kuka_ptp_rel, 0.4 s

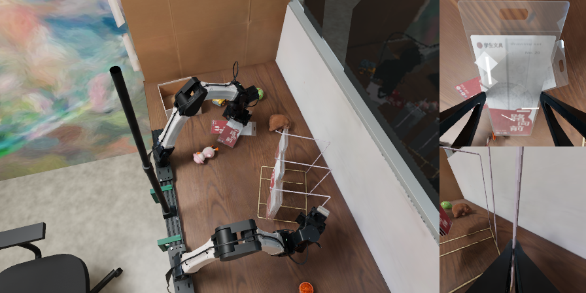R joints -4 126 72 42 -41 -7, 568 -175 148, 78 61 -16, 62 -79 -1, 3. L joints 15 123 93 -57 -3 -33, 397 374 52, 3 7 -100, 76 -65 -2, 82. Camera 101 -458 1240, 13 51 -85, 97 -24 0

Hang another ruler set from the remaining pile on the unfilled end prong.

R: GRIP(0.0)
L: PTP_REL {A1 -6.86, A2 -11.72, A3 -12.86, A4 12.43, A5 -4.73, A6 5.42}
L: GRIP(71.5)
